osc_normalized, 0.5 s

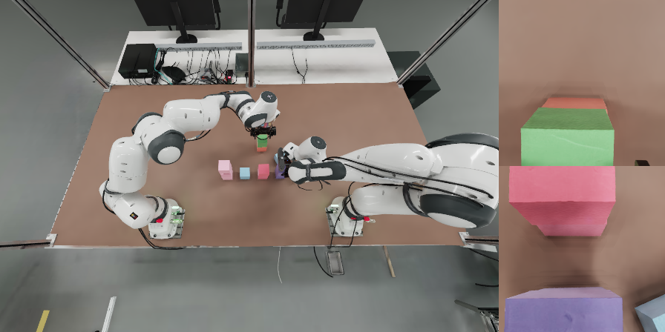R 223 -175 90, 0 24 -97, 100 1 0, 54. L 423 -57 123, 1 1 -100, 2 -100 -1, 86. Camera -110 30 1031, 36 0 -93, -1 -100 0

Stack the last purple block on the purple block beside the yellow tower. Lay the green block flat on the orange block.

[0.010, 0.001, 0.009, 0.000, -0.010, -0.002, 0.67, 0.171, 0.393, 0.110, 0.007, 0.000, 0.010, -0.99]
